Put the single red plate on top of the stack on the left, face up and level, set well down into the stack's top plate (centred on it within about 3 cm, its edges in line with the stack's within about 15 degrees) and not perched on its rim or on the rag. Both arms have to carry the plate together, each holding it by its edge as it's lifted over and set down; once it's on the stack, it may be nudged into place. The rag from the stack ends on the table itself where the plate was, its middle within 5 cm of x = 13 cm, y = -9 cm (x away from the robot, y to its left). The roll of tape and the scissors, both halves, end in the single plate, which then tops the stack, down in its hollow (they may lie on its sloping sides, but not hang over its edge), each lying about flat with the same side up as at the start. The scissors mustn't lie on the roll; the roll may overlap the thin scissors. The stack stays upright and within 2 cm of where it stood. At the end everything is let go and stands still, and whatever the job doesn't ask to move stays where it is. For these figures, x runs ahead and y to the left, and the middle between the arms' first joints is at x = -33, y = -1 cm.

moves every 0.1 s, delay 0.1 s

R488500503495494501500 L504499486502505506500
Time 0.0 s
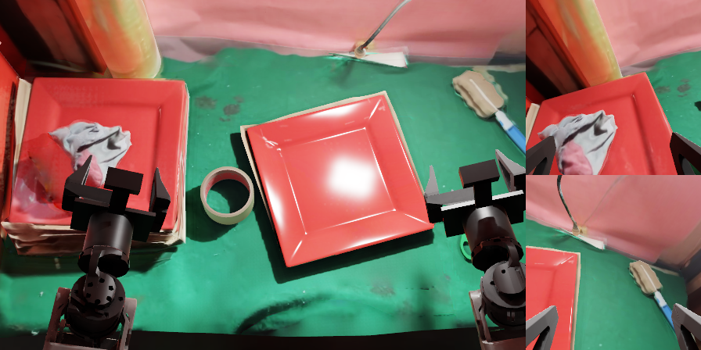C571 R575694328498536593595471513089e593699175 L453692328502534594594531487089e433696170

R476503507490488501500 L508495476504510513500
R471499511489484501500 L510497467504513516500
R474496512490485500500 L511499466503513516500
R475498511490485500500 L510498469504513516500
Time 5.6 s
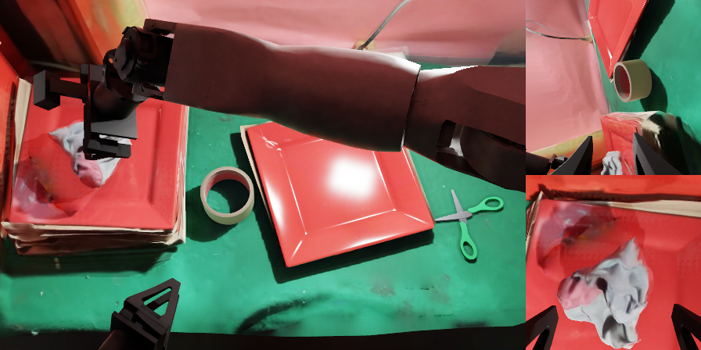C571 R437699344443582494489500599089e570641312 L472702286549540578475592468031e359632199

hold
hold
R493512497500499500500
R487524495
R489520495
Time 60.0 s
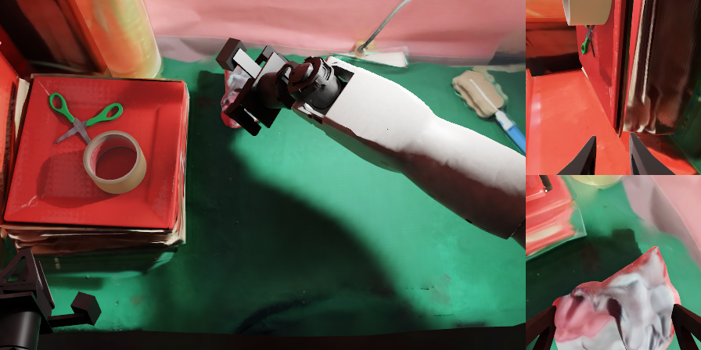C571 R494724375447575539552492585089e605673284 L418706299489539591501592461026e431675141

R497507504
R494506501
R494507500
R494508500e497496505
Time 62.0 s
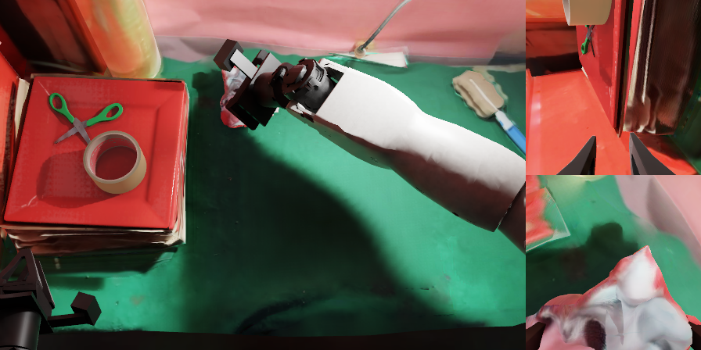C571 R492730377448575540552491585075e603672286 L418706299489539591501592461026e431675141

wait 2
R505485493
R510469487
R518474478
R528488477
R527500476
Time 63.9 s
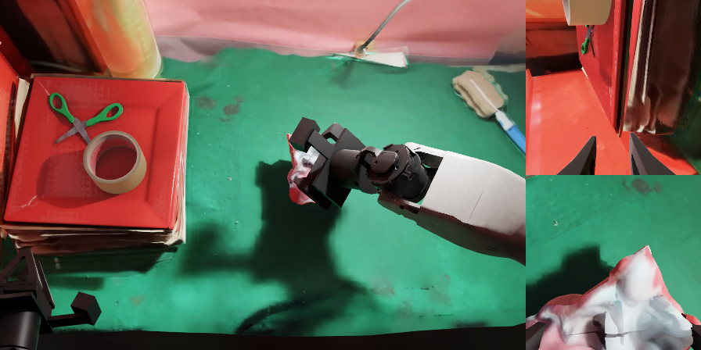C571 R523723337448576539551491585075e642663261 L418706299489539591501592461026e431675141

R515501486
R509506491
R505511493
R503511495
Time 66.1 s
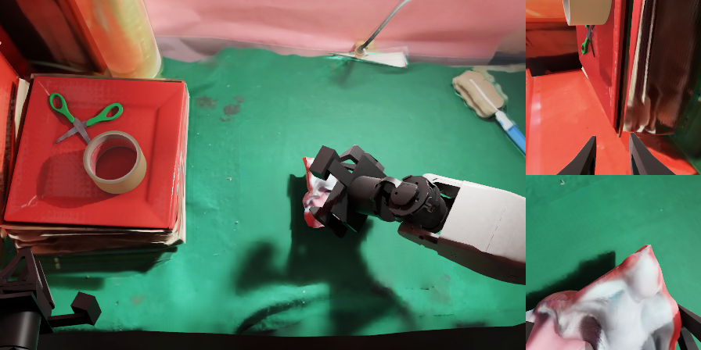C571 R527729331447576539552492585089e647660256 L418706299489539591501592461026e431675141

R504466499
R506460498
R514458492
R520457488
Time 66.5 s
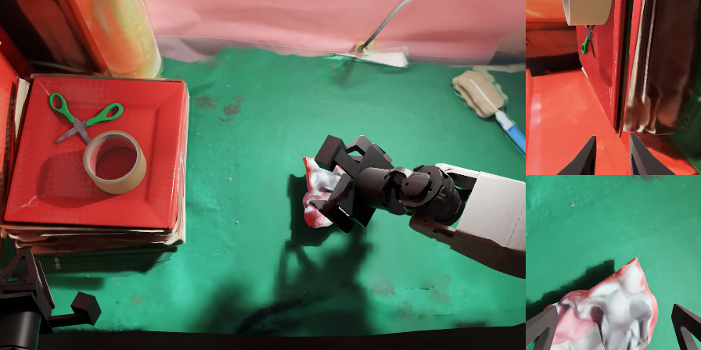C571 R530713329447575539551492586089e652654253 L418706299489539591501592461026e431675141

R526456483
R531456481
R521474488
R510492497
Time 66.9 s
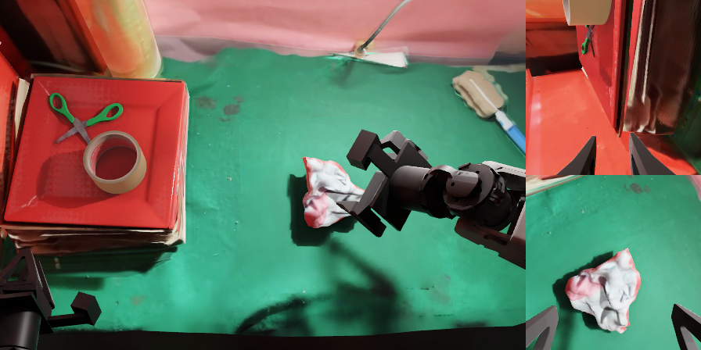C571 R539698324447575541552490585089e659646249 L418706299489539591501592461026e431675141

hold
R498502498
R498502498
hold
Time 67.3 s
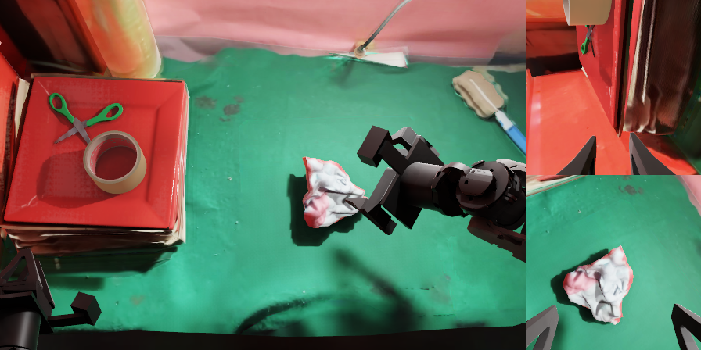C571 R538698324447575541552490585089e660644248 L418706299489539591501592461026e431675141

hold
hold
hold
hold
hold
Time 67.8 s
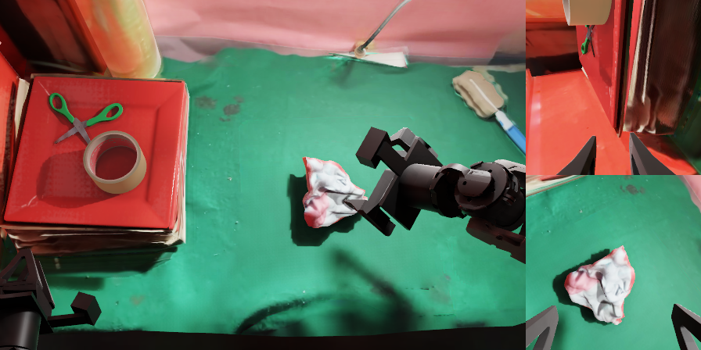C571 R538698324447575540552491585089e660644248 L418706299489539591501592461026e431675141

hold
hold
hold
hold
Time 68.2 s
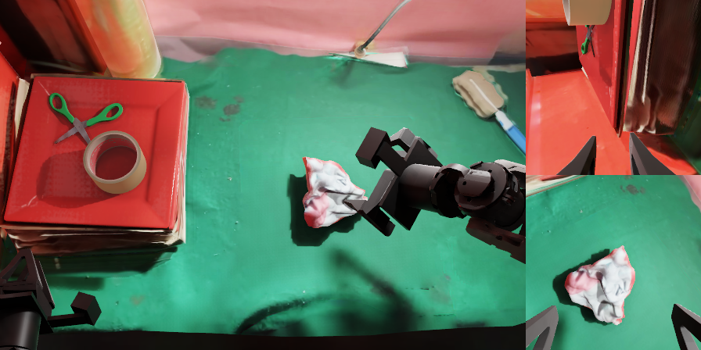C571 R538698324447575540552491585089e660644248 L418706299489539591501592461026e431675141

hold
hold
hold
hold
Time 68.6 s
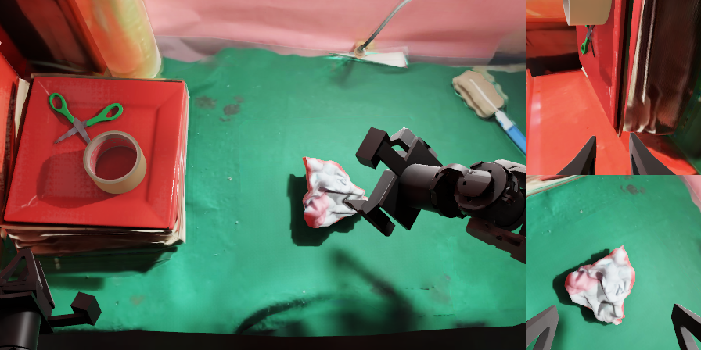C571 R538698324447575540552491585089e660644248 L418706299489539591501592461026e431675141

done
